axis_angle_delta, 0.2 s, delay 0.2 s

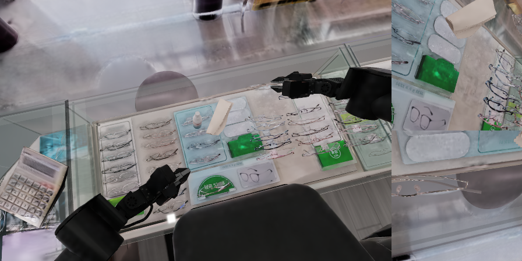R 486 -340 38, 58 36 -73, 81 -16 56, 11. L 241 60 65, 31 -72 -62, -92 -40 0, 0. Camera 162 43 732, 30 -7 -95, -23 -97 0

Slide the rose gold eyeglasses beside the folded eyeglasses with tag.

right position: -1.0 -0.6 1.1; gripper: 1.0
left rotation: 0.03 -0.96 -0.27 0.1
